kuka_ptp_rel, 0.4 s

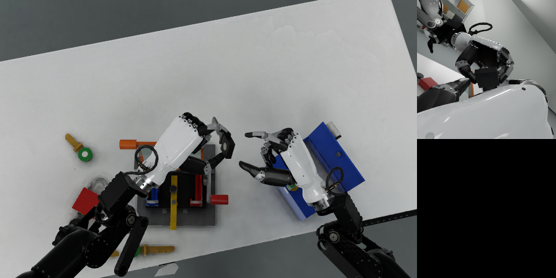R joints -6 -17 63 96 -100 -27 26, 380 -109 288, 37 93 7, 73 -33 60, 52, tips -18 110 203, -17 183 218, -32 110 174, -53 115 167, -72 125 156. L joints -51 15 -12 -70 75 29 -25, 402 -74 282, -22 -94 -27, 70 -35 62, 36, tips 30 110 190, 32 182 200, 39 126 148, 60 131 142, 81 134 135. Camera 170 16 1276, 25 -6 -97, -24 -97 0

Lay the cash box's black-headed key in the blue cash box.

R: PTP_REL {A1 0.29, A2 0.97, A3 0.08, A4 -0.12, A5 -1.09, A6 0.40, A7 -0.52}
R: GRIP(57.9)
L: PTP_REL {A1 -0.09, A2 0.16, A3 -0.04, A4 0.01, A5 0.04, A6 -0.12, A7 -0.16}
L: GRIP(0.0)
